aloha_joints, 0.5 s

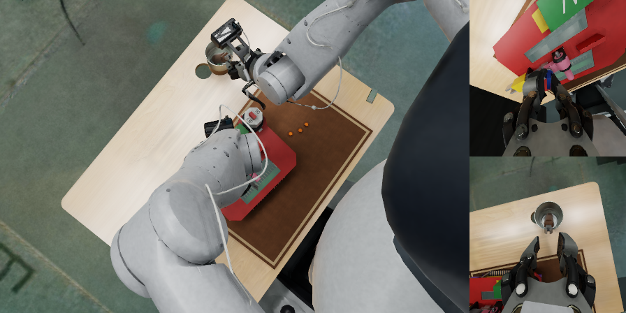R joints -2 -61 -50 -87 67 34 -37, 480 -234 137, 65 -12 -75, -20 -98 -2, 35. L joints -7 -104 60 -79 -56 20 -22, 302 0 120, 0 -1 -100, -65 -76 1, 7. Camera 224 105 1109, 10 -14 -98, -80 -60 0
[-0.130, -1.823, 1.045, -1.371, -0.976, 0.342, -0.387, 0.06, -0.035, -1.057, -0.876, -1.527, 1.176, 0.592, -0.642, 0.29]

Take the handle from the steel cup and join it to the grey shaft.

[-0.145, -1.855, 1.079, -1.369, -0.666, 0.166, -0.459, 0.00, -0.035, -1.057, -0.876, -1.527, 1.176, 0.592, -0.642, 0.30]
